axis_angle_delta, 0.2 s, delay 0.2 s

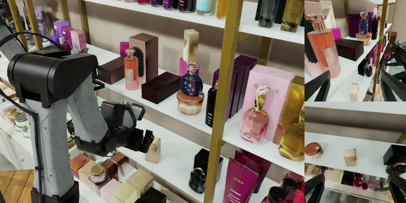R 366 -147 -62, 84 17 -51, 20 -98 0, 96. L 399 34 66, 52 -85 -4, -86 -52 -5, 77. Camera -127 -621 487, 65 54 -53, 64 -77 -1

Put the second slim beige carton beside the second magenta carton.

right position: 0.0 0.0 0.0; gripper: 9.8
left position: -2.0 -2.0 -5.0; rotation: 0.56 0.16 -0.82 4.1; gripper: 7.8
